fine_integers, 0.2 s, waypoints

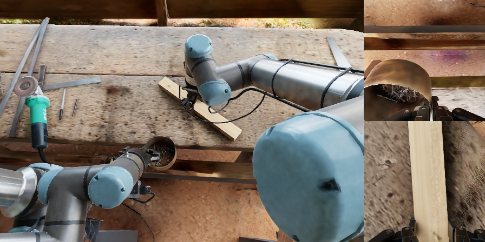R 517 -19 25, 0 0 -100, -74 67 0, 48. L 302 149 73, 54 0 -84, 0 100 0, 6. Camera 76 -10 763, 44 5 -89, 5 -100 -3
51691,-1856,2463,12763,-28700,-45,4802,30222,14860,7317,35,25695,36,620

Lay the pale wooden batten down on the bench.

52035,-2122,2245,12929,-28588,-82,785,37672,19634,7592,90,25724,-44,27
